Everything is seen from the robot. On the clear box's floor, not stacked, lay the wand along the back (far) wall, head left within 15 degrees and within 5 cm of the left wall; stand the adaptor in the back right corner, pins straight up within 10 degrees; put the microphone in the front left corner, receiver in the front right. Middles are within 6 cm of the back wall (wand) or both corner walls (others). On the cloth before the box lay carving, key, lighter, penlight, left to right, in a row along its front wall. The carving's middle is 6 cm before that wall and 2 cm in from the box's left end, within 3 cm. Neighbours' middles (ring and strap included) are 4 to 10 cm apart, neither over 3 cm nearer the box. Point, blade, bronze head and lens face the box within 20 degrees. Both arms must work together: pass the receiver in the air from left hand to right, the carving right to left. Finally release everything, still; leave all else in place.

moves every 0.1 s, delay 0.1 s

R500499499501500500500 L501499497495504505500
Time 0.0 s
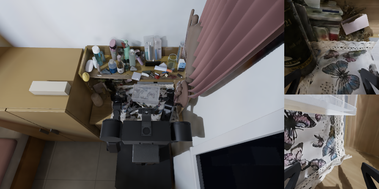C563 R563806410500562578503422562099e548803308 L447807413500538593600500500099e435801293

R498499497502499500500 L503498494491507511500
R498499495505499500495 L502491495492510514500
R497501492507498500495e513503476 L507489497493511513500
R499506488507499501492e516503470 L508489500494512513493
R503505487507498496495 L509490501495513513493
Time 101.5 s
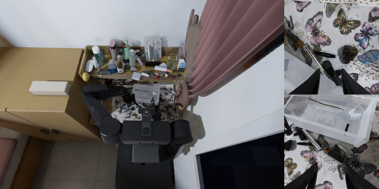C563 R521797372489575565599501516043e565803287 L485812388543587477410537476035e407727376

R549482516500513494500 L543488489497487502500
R550487514500513495500 L538497482496487502500
R551488514501513495500e504500503 L535502482497486502500
R552493513501513496500e506499498 L532505483498486503500
R552495514502513499500 L530509483499485503500
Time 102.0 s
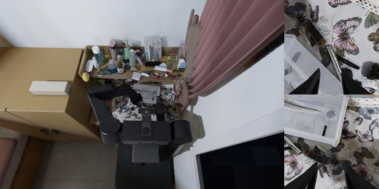C563 R537793377504577564600493502043e567803291 L500810386541591489420530449035e414737377

R546496511505511501500 L527510485498485504500e517536495
R546497509508510499500e514496483 L523510486497485506500e518531496
R541500503510508499500e512495473 L522507490496484506500
R538502498510507501500 L521504492496485507500
R530503494504505499500 L513504493498492504500
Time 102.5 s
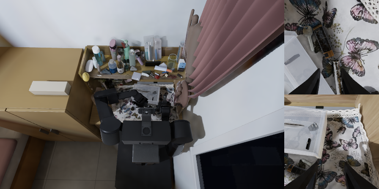C563 R547792382506567574600497495043e570802286 L509813383531595499437519425035e421748377

R531498496508506498500 L512504492497493505500
R529495498513505500500 L510505491495489508500
R528503492506505499500 L512504490497494505500
R529501494507505498500 L512502489497494504500
R527497498511505499500 L509503491496491506500
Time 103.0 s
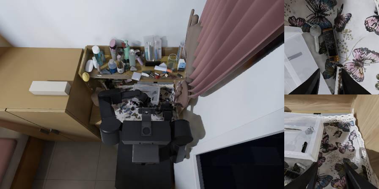C563 R551790382506553585600499493043e575799276 L512813384521598502450512414035e428750379

R529503493507505498500 L511503489496493505500
R528503494508505498500 L513504489497492506500
R528503496511506498500 L511504490497490507500
R528507495507506498500 L511505489497492505500e518495508
R524509495501505498500 L509504489497497502500e513493507
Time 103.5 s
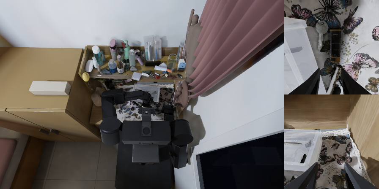C563 R554790380507537593600502491043e577796269 L516814382511599500468504405035e433751380

R523503499500504497500 L502501494500502502500
R522501499500504497500 L503496499
R522501499499504497500 L503496498
R522502499499504498500 L503496498
R522500499500504498500 L503496498
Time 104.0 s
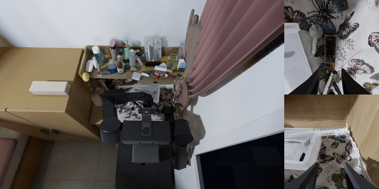C563 R557791380508536593600502490043e578795267 L516815381509600500467503406035e435750380

R515501498500503498500 L503496498
R507501498 L503498497
R504500500 L503498497
R503500500 L503498497
L502499498
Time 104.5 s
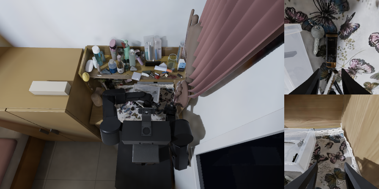C563 R560791380511536592599500488043e579795266 L517814381509600500467503406035e435750381

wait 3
L501503499
L501506499
L501509499e506493505
L500512500e507492505
L498510503501501503500
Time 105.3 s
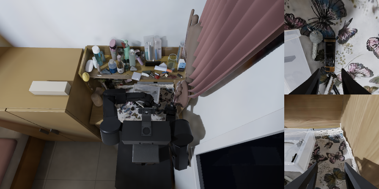C563 R560791380511536592599500488043e579795266 L518816379510599500465504406035e437749381

L499510504
L498513505
L497514505
L497515503e505499502
L497515502e505498502
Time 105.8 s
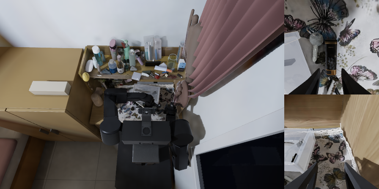C563 R560791380511536592599500488043e579795266 L519819379511599499465503407035e439748382

L496514504
L497511508
L497513508
L497514505
L496513503
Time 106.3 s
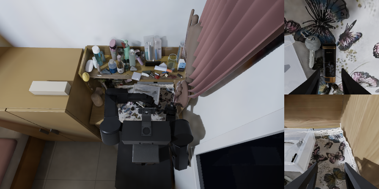C563 R560791380512536592599500488043e579795266 L520822380510599500465504406035e441748383

L496514503
L496515502
L496514501
L496513499
L496512498
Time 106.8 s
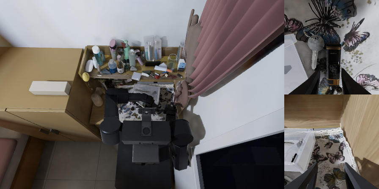C563 R560791380512536592599500488043e579795266 L520823381510599501465505406035e441748383

L496510498
L496510498
L496509498499499501475
L496508499499499501475
L497504500499499501486
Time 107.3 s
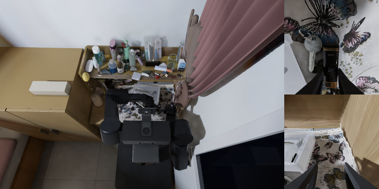C563 R560791380512536592599500488043e579795266 L520825381510600501466504406022e442749382

L497504501499499501489
L498504501500499501489
L500500500500500500489
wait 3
L500496500
L500492500
L501482500
L501474501
L497478501501509497490
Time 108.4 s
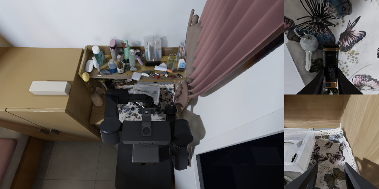C563 R560791380512536592599500488043e579795266 L519823379507600498465501406022e441748383

L492486503502516496490
L483496504502517498490
L482500500501517498490
L487499501502517498490
L491498500502518499490
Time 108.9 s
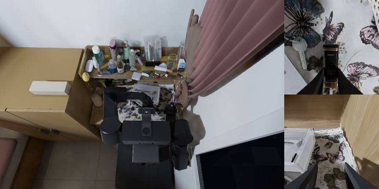C563 R560791380512536592599500488043e579795266 L515822377513599495438504422022e439744384

L499496499502518499490
L505496498503518499490
L508495499503518499490
L507494499503518500490
L503493504504518501490
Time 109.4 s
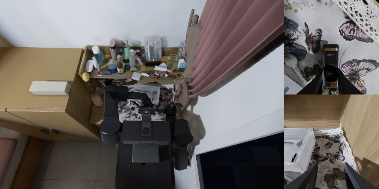C563 R560791380512536592599500488043e579795266 L516822373512599492414506450022e444740386

L502493505503518501490
L502492505503518501490
L501492504503517501490
L501492504503518501490e510490504
L500492502502519501490e511486504
